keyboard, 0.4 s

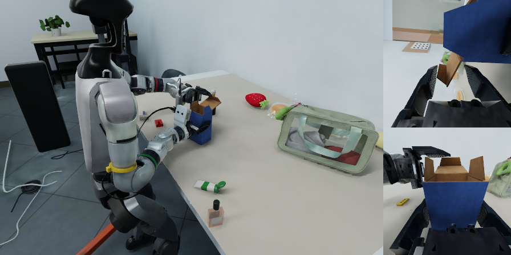R 35 397 741, 69 -9 71, 72 0 -70, 67. L 64 349 788, 71 2 -71, -8 100 -4, 52. Camera 483, 0 50 86, 100 0 0

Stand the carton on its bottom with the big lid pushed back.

R> x37 L> s1 z8
